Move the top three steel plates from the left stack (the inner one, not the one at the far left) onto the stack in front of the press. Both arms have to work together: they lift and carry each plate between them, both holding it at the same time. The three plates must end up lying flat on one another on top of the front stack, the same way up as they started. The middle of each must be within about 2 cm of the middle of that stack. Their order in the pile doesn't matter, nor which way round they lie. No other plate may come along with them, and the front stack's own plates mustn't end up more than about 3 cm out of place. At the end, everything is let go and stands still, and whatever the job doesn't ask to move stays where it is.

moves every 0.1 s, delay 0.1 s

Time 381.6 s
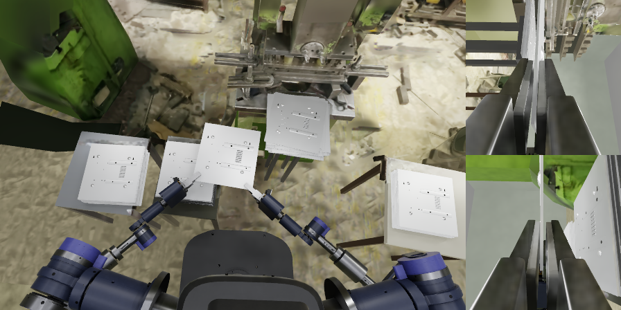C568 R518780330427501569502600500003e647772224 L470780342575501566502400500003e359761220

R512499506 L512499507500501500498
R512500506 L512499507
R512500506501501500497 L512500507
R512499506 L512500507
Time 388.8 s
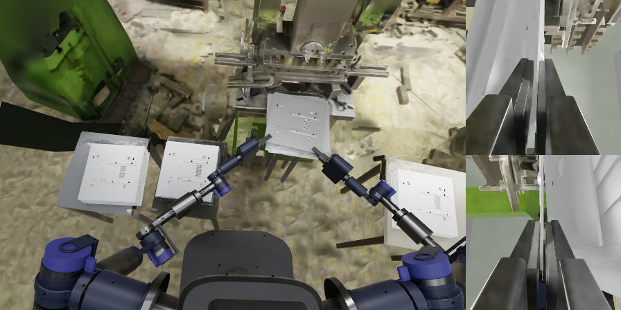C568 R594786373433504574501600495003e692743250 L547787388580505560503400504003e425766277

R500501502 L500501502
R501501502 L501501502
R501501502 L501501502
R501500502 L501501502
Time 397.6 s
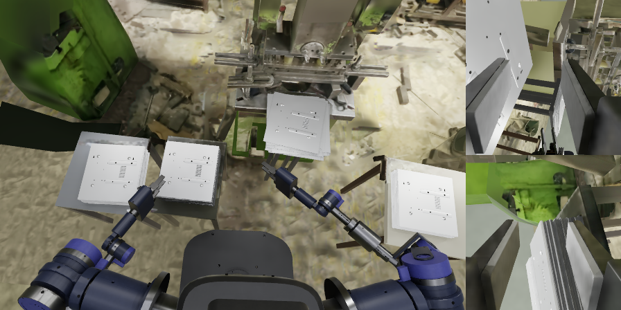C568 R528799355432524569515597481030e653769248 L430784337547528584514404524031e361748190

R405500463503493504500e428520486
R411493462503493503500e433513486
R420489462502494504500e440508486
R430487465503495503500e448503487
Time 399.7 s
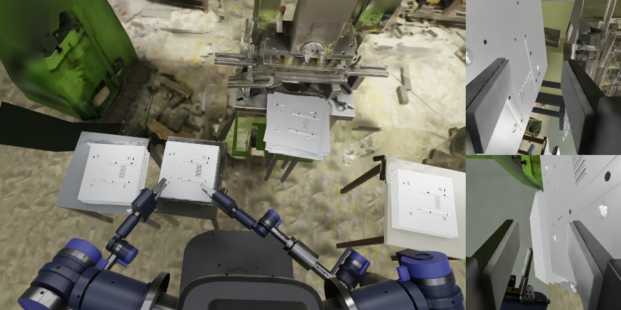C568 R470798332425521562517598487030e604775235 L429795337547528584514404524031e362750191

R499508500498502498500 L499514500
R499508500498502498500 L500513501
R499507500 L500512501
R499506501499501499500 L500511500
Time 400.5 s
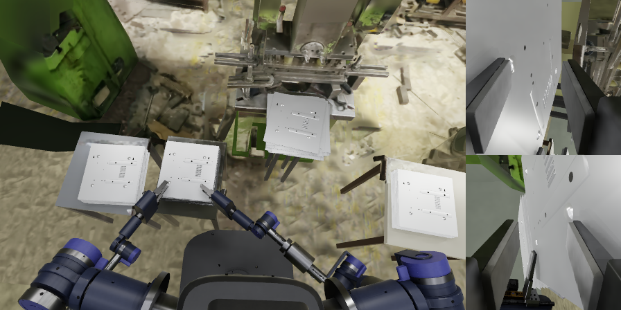C568 R470804332427526564520597483030e600775232 L429804337547528584514404524030e363752193

R500505499 L500505500
R501504495 L501504496
R501503492 L501502492
R501503490 L501502490
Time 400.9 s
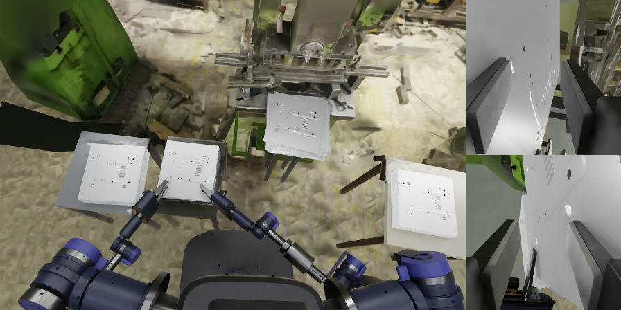C568 R470804331427525564519597484030e600775231 L429804337547526584513404523030e364751193

R501502490 L502502490
R502502489 L501502489
R502502488 L501501489
R502502489 L502501489e507495490
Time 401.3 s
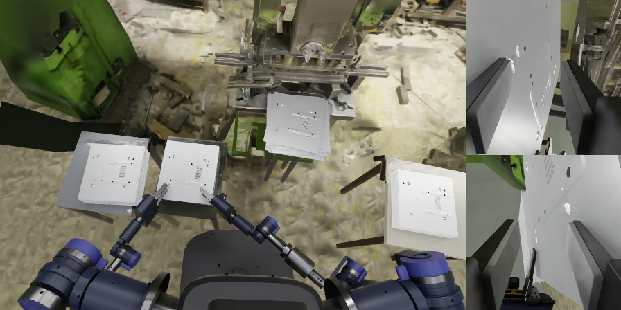C568 R470804327427525564519597484030e600774228 L429804333547526584513404523029e365750189

R502502489 L502502489e508496490
R502502489 L502502489
R501502489 L501501489
R501502489 L501501489
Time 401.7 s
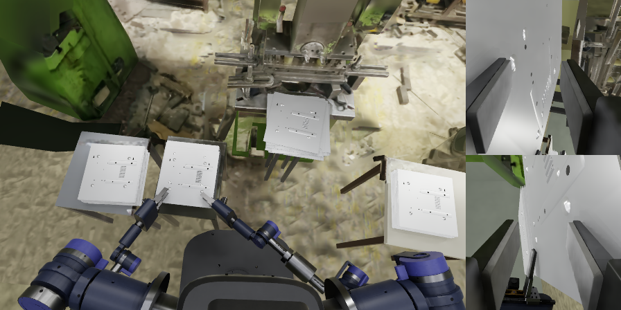C568 R471804322427525564519597484030e601774223 L429804328547526584513404523029e367747185

R502502489 L501502489
R502502489 L502502489
R502502489 L502501490
R501498492 L501498492
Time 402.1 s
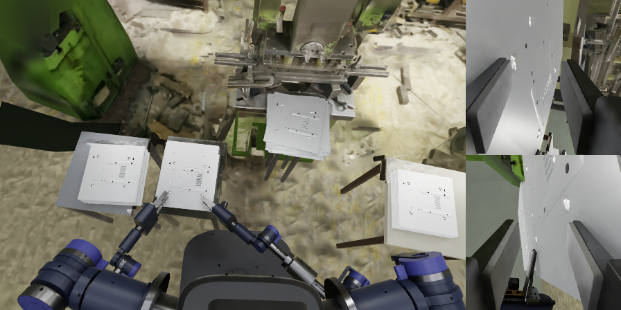C568 R471804319427525564519597484030e601773219 L430804324547526584513404523029e368745182

R501494495 L500495495
R502493496 L498494496501501499500
R503493496 L497494496501502499500
R506497493501500502500 L493497494502504499500
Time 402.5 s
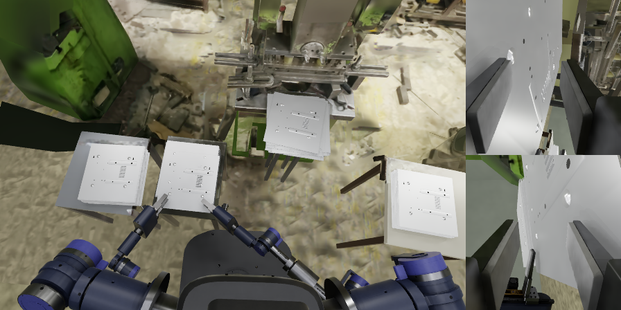C568 R472802316427526563520597483030e603773216 L429803321548526584514404522029e365742181

R509500490503499503500e516502499 L490499491503506498500
R509502490503499503500 L490501491503506498500
R509503490502500503500 L490500491503506498500
R509501490502500503500 L490500491503506497500
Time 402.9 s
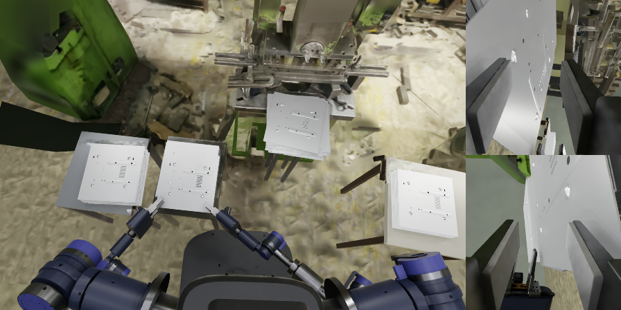C568 R475802312426520564515598487030e608774214 L425802318556521580512402517029e354739185

R509501490502499503500 L490500491503506498500
R509501490502499503500 L490500491504506498500
R510501490503500503500 L489501491504506498500
R509501489503500503500 L490501492503506498500
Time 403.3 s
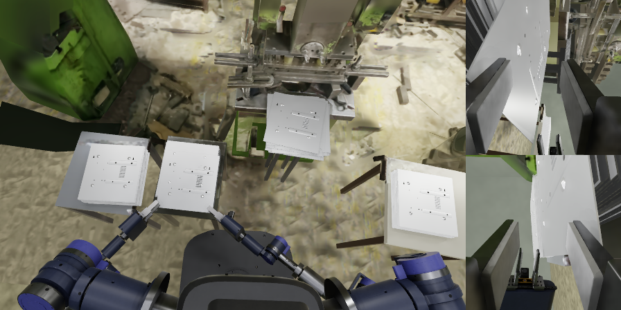C568 R479802307425513564511599492030e613774213 L420802314564514576510401511029e345736190

R509501489502499503500 L490500492503506498500
R508502491502499503500 L491501492503505498500
R508504492502500503500 L492503492503505497500
R505508494503500504500 L494507495504503497500
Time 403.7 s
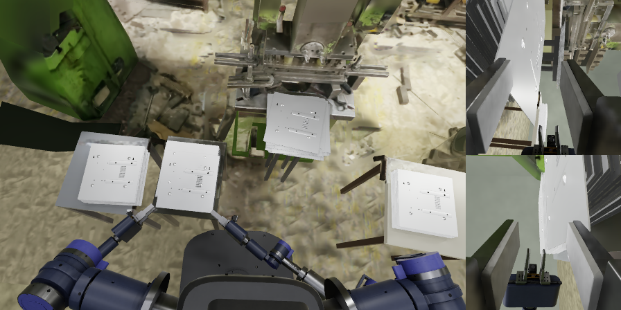C568 R482802303424508564506600495030e617774212 L416803310570508570506400506029e341736195

R503512497503500504500 L497511498504500497500
R501512499503500503500 L500512499503500496500
R500511500503499504500 L500511500503500496500
R496507503502499503500 L504506505502500498500
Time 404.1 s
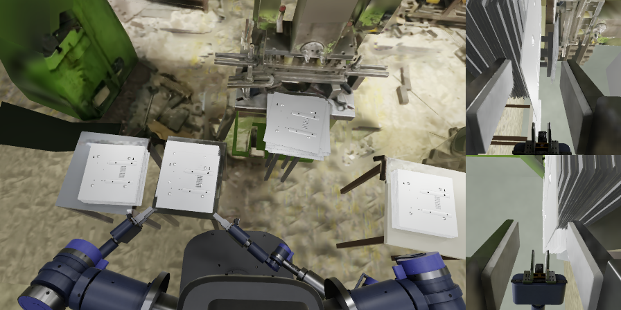C568 R484808302423502564501600499030e617774213 L415807309571502570502400501029e342739198

R492503506e489500504 L508502508
R494500504e492500500 L504501506
R494500504 L504501505
R493501505 L506500506
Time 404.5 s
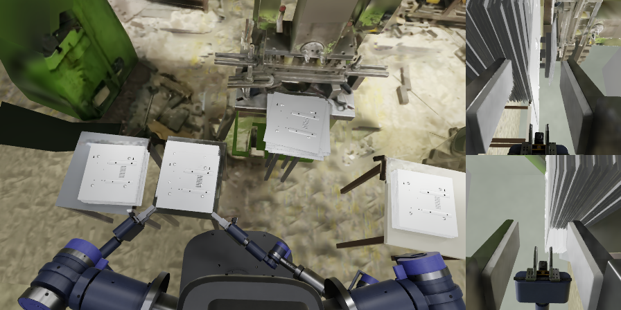C568 R481809304423500564500600501030e614774216 L417809312571500570501400500029e344743200

R493500505 L507500506
R493499505 L506500506
R494500504 L505500506
R495500504 L504500505
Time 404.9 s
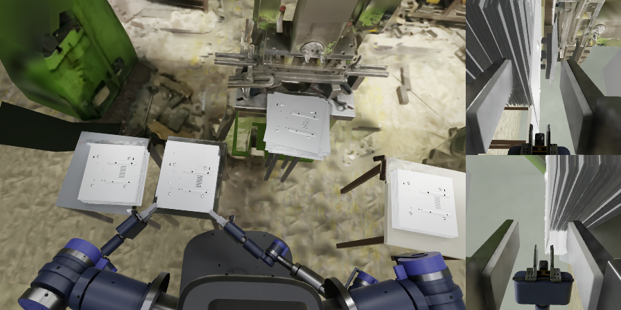C568 R478809306423499564500600501030e611775218 L420809314571501571501400500029e345744201

R495500504 L504501504
R496500502 L503500503
R497500502 L503500503
R497500502 L503501503
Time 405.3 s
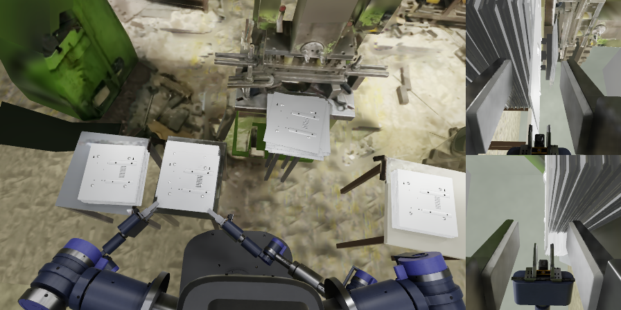C568 R477809307423499564500600501030e609775219 L421809316571501571501400500029e346745202

R496500502 L503500502
R496500502 L503500502
R497500502 L502500503
R498500502 L502500503
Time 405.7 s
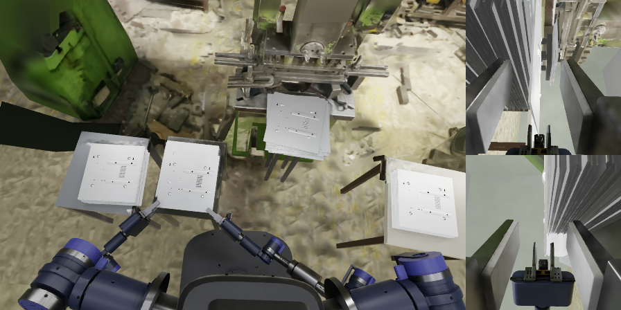C568 R475810308423500564500600501030e608775220 L422809317571501571501400500029e346746203

R498500502 L502500502
R498500502 L502500501
R498500501
R498500501 L501500501
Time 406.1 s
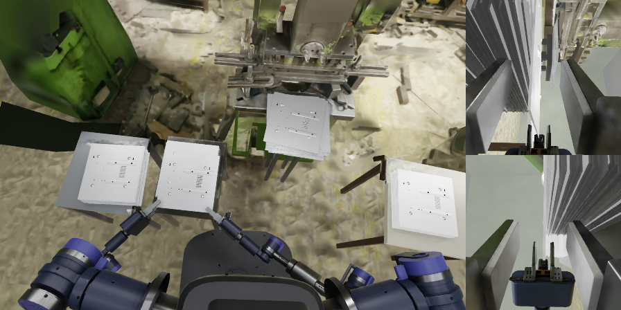C568 R475810309423500564500600501030e607775221 L423809317571501571501400500029e347747203

R498500501 L502500502
R498500501 L502500502
R498499501 L502500502
R498500501 L502500502
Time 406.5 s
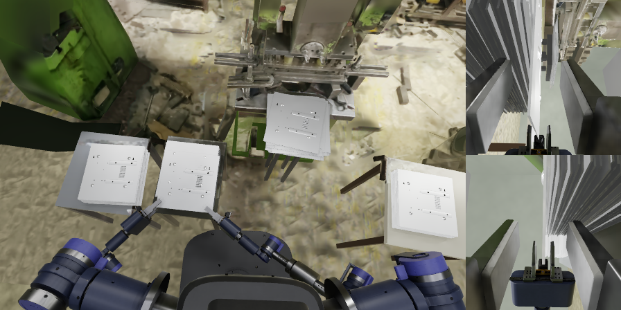C568 R474810310423499564500600501030e606775221 L424810318571501571501400500029e347747204

R498500501 L502500501
R498500501 L502500501
R498500502 L502500502
R498500501 L501500502
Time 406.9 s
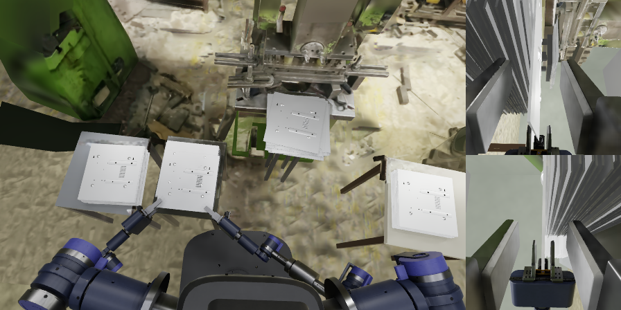C568 R473810310423500564500600501030e606775222 L424810319571501571501400500029e347748204

hold
hold
hold
hold
R500500500500500500470 L500500500501500500471
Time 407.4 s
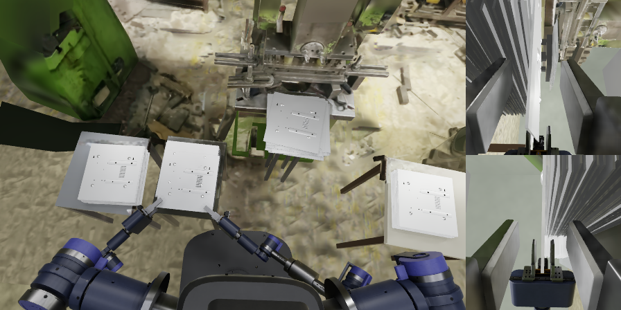C568 R473810310423500564500600501030e605775222 L424809319571500571501400500029e347748204

R500500500500500500470 L501500500501500500471
R500500500500500500489 L501500500500500500489
hold
hold
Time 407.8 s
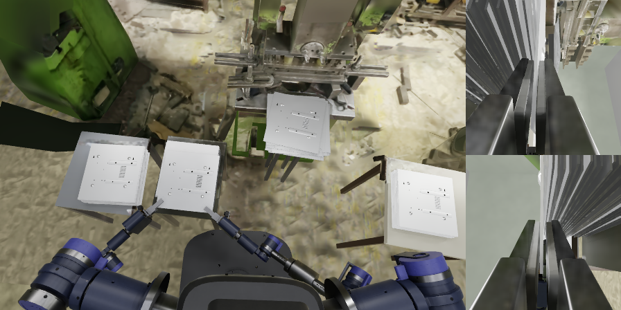C568 R473810310423500564502600502003e606775222 L425810319571501571503400499003e347748204

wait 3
R502494500 L502494500
R504488501 L504489500
R506487501 L505487501
R505488501 L505487501
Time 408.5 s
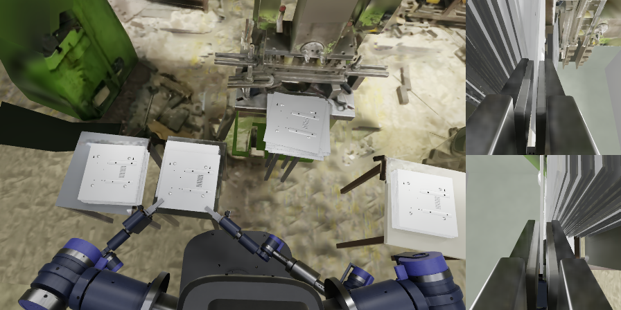C568 R474808310423500563502600501003e607775221 L426808319571501571502400500003e347747203

R505487501 L505487501
R506487501 L505487501
R505487501 L505486501
R505487502 L505487501
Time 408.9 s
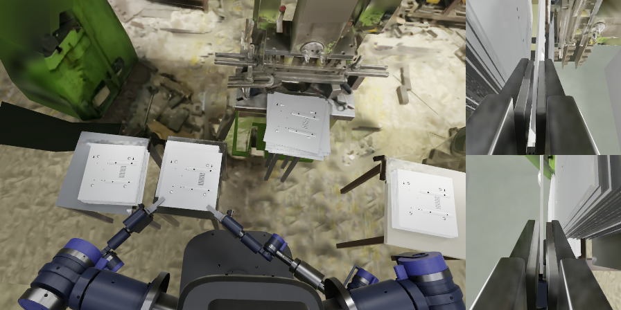C568 R477802311423500564501600501003e611775220 L428801320571501570502400500003e346745201

R505487502 L505487501
R505487501 L505487501
R505487501 L505487501
R503492501 L503492500
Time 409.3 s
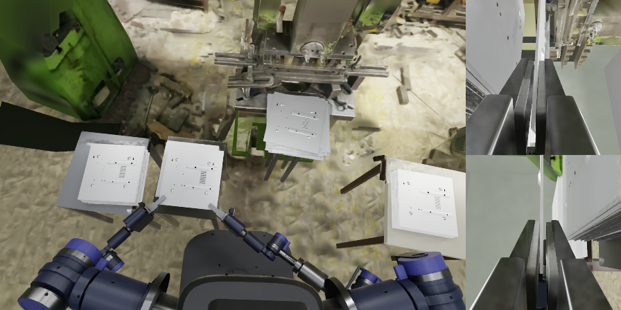C568 R479796311423500564502600501003e614775219 L430796320571501571502400500003e345744200

R501498500 L501498500
L500499500
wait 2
R505497502 L505497503
R509494505500501500497 L510495506
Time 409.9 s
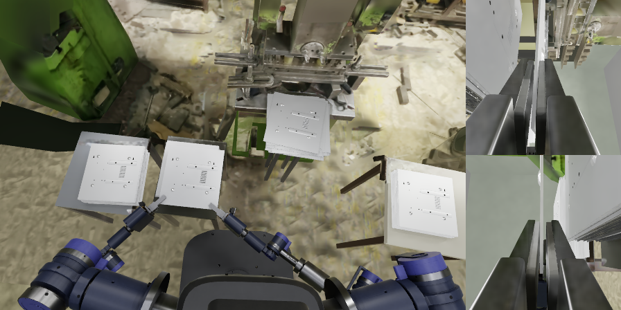C568 R480796312423500564501600501003e615775219 L431795320571501570502400499003e345743199

R511494506 L511494506
R511494505 L510494506500501500498
R511494505 L511494507
R511495506500501500497 L511494507
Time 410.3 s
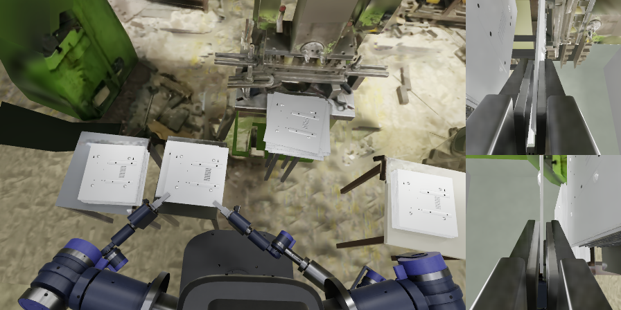C568 R485793314423501564502600501003e620775219 L436793323572501570502400500003e347745201

R510494506 L511494507
R510494505 L511494507500501500498
R511494506 L510494507
R511494506500501500497 L510494506
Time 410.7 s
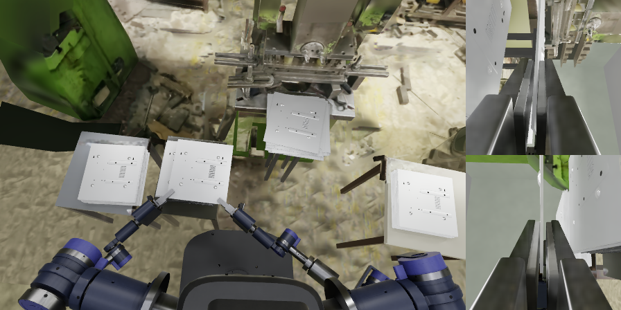C568 R490791316424501565502600501003e624775220 L441790326572501569502400500003e348747203

R511494506 L511494507
R510494506 L511494507500501500498
R510494505 L510494507
R511494506500501500497 L510494507
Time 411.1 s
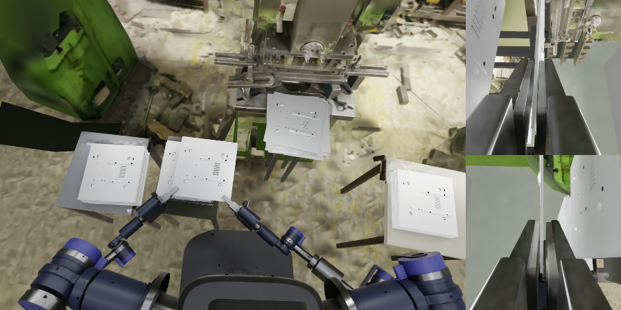C568 R494788319425501566502600501003e628775220 L446788328573501568502400500003e349749205

R511494506 L511494507
R510494505 L511494507501501500498
R511494506501501500497 L510494507
R511494506 L511494507
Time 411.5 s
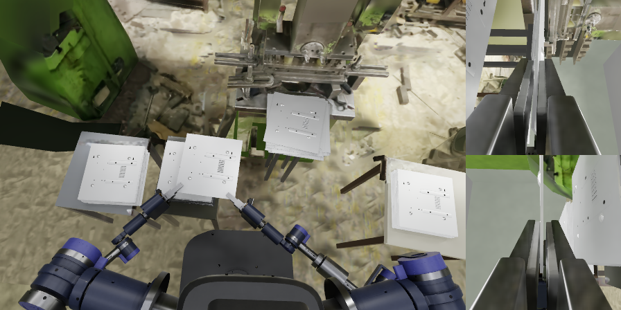C568 R499786321425501567502600501003e631775221 L451786331574501568502400499003e350752208

R510495505 L511494507
R511495506 L511494507500501500498
R511494506500501500497 L511494507
R511494506 L510494507
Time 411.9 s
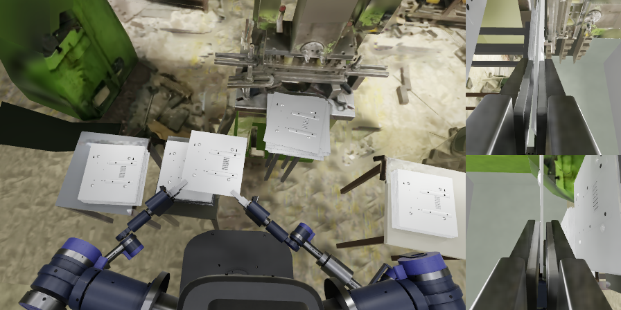C568 R503784323426501567501600501003e635774222 L455784334574501567502400500003e352754210

R510494506 L510494507
R510494506 L511494507
R511496506 L511496507500501500498
R512497506500501500497 L511497507
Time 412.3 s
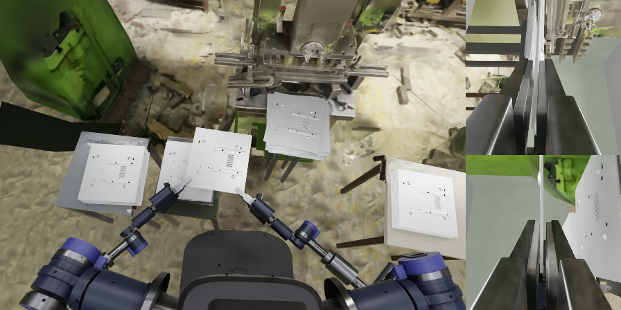C568 R508782325426501568501600501003e639774223 L460781336574501567502400500003e354756213

R512497506e507498500 L511497507
R511497506 L512497507
R511497506 L512496507
R512496506500501499497 L511496507500501500497
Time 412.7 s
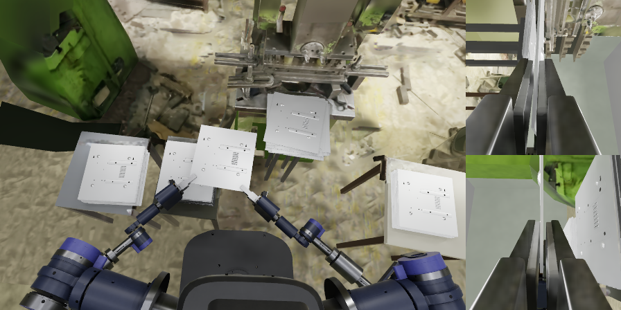C568 R513781328427501568501600500003e643773224 L465780339575501566502400500003e356759217

R512496506 L512497507
R510497506 L511497507
R510499506 L510498507
R512500506 L511499507
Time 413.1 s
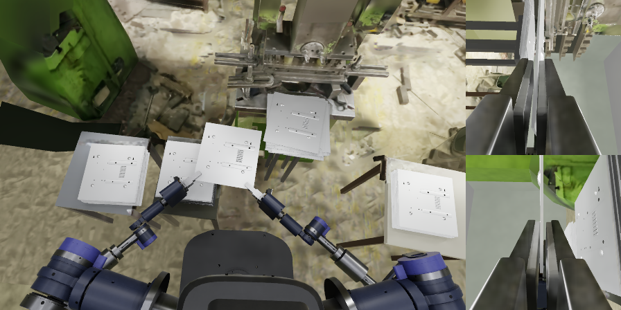C568 R518780330428501569502600500003e647772225 L470779342575501566502400500003e359762221

R512500507 L512499507
R512499507501501500497 L512499507501501501498
R512499506 L512500507
R512500506 L512500508
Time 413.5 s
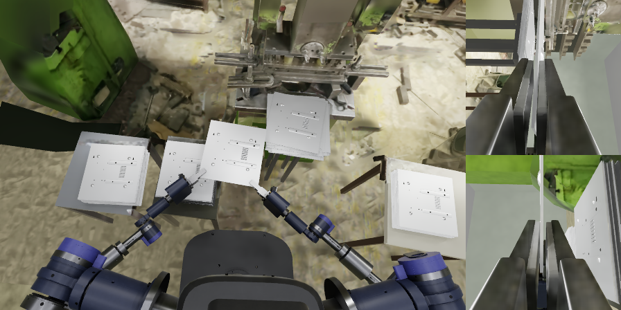C568 R523780332428501569501600500003e651771226 L475779345576501565502400500003e362764224

R512500507 L512499507
R511499507 L512499507
R512500506 L511500507
R512500506 L512500507500501500498
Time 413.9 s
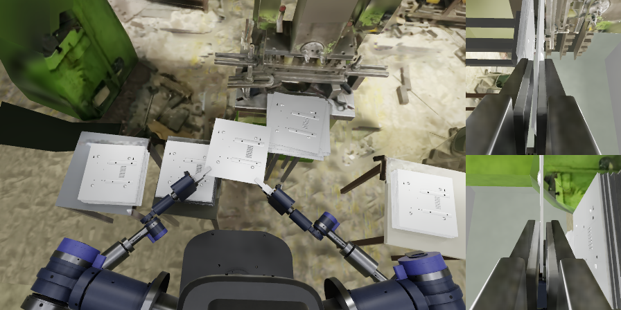C568 R528780335428501570501600500003e655769228 L480779347576502565502400500003e366766227

R512499507500501500497 L512500507
R512499507 L511499508
R512500506 L512499508
R512500507 L512500507
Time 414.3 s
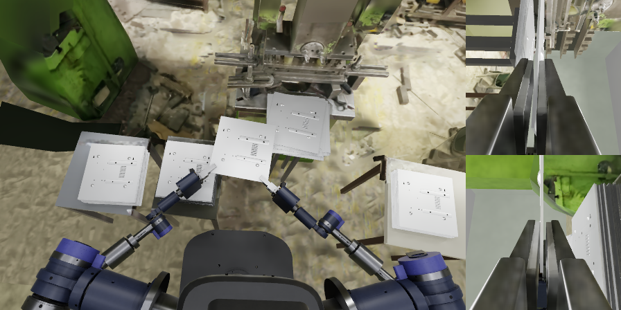C568 R534780338429501570501600500003e660767230 L486780351577502564502400500003e370769232

R512500507 L512500507
R512499506 L511499507
R512499506 L511499507
R511500507500501500497 L512500507
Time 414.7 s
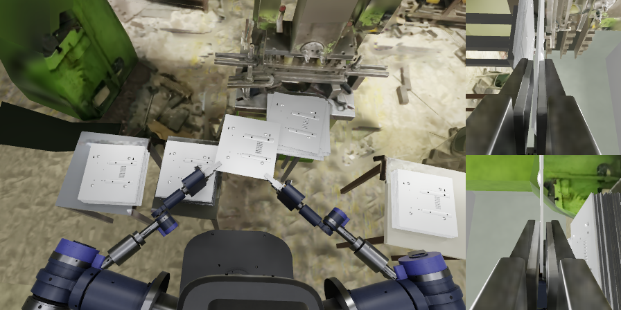C568 R538780340429501570501600500003e664766232 L491780353577502564502400500003e374770235

R511500507 L512500507500501500497
R512499506 L512499508
R512499506 L512499508
R512500506 L512499507
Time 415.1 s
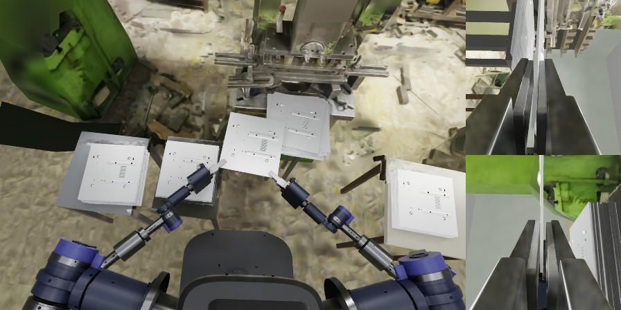C568 R544780343429501571501600500003e668763233 L497780356577502564502400500003e379772239

R512499507 L512500507
R512499507 L511500507
R511500506500501500497 L512499507
R511499506 L512499507500501500498
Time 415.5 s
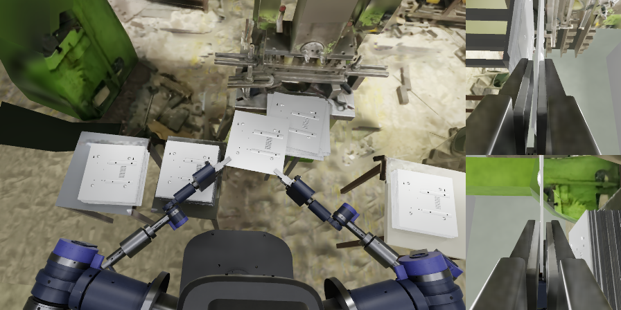C568 R549780345430501571502600500003e672761235 L502780359577502564502400501003e383773242

R512499506 L512499507
R512500507 L512500508
R512500507 L512500507
R512499506 L512499507
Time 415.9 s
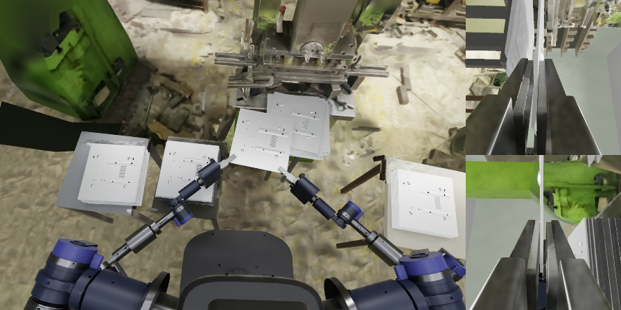C568 R554780348430502571501600499003e675759236 L506780361578502563502400501003e387774246

R512499506 L512499507
R512500507501501500497 L511500507
R511499507 L511499507500501500497
R511499506 L512499507
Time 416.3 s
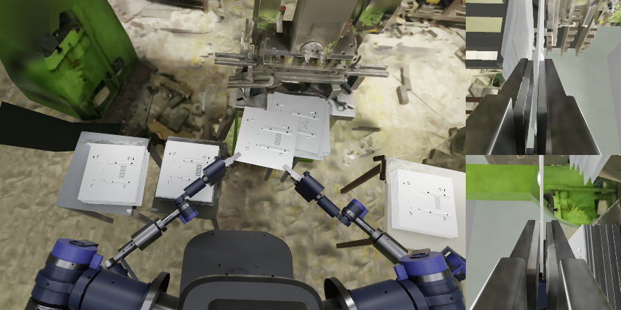C568 R560780350431501572501600500003e679757237 L512780364578502563502400501003e392774249

R512499506 L512500508
R512500506 L512500507
R512499507 L512499507
R512499507500501500497 L512499507
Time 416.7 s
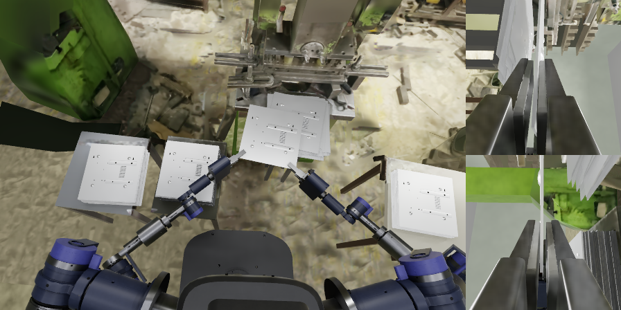C568 R565781353431501572501600500003e682754239 L518780367578502562502400501003e397774253

R512499507 L512499508500501500497
R511499506e509492507 L512500507
R512499506 L511500507
R512499507 L512499507
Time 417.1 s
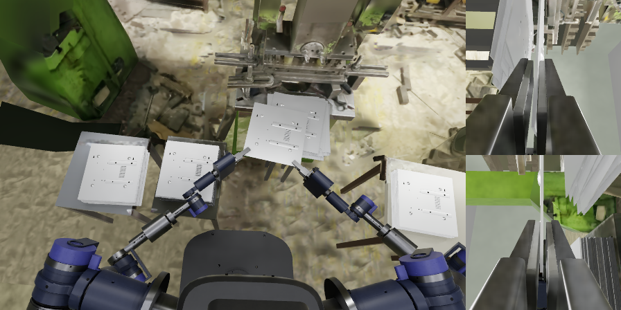C568 R569781355431501573501600499003e685752240 L522780370579502562502400501003e401774256

R512499507 L512499507
R512499506 L512499507
R512500506 L512499507
R511499507500501500497 L512500507
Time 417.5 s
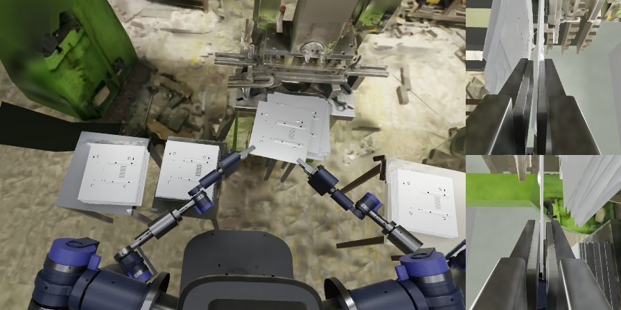C568 R576781358431501573501600499003e688748242 L528781373579502561502400501003e406773260

R511499507 L512500507500501500497
R512499507 L511499507e507497512
R512499507 L511499508
R511500507 L512500508
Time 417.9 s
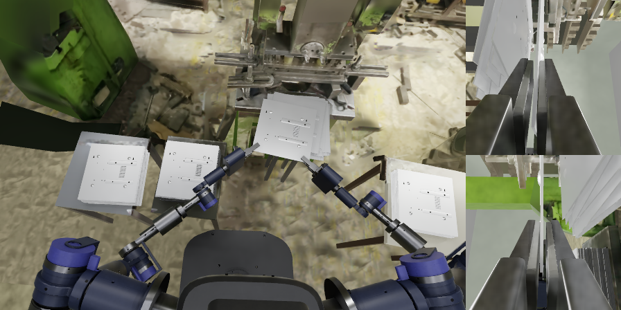C568 R580781361432502573501600499003e690746244 L533781376579502561502400501003e411772263

R511500507 L512500508
R512500507 L511500508
R512500507500501500497 L511499508
R511499507 L512499508500501500497
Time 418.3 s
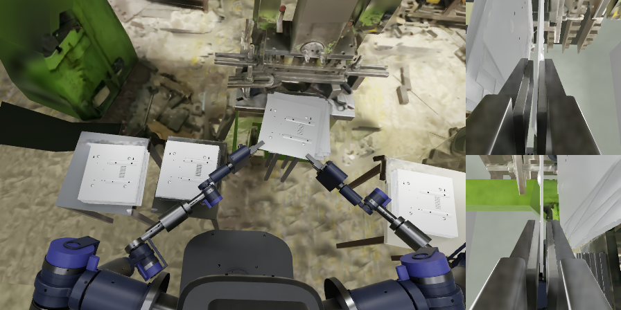C568 R586781363432502574501600499003e692744245 L539781378579502561502400501003e416771266

R511500507 L512500508
R506499505 L507499505
R504500505 L505501505
R505503508 L505503508499500501497
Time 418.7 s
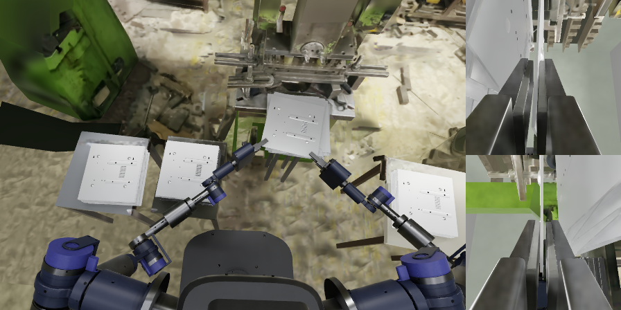C568 R589782366433502574501600498003e694742247 L542782381580502560502400502003e419770270

R505503509499500500497 L505502509
R505502508 L505502508
R505502507 L504503507
R504501506 L504502506
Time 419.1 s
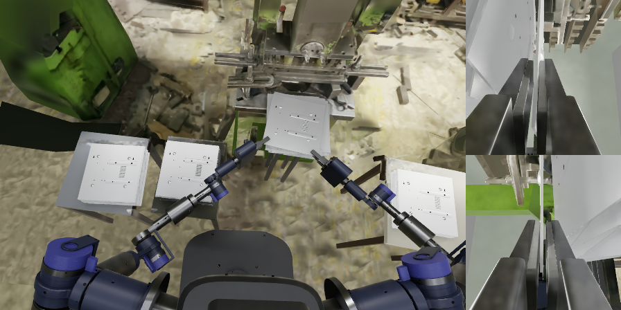C568 R591783369433503574501600497003e694742249 L544783384580504560503400503003e421768273

R503500505 L503501505
R502501504500500500497 L502502504499500500497
R501502505 L502502504
R501502505 L501502505
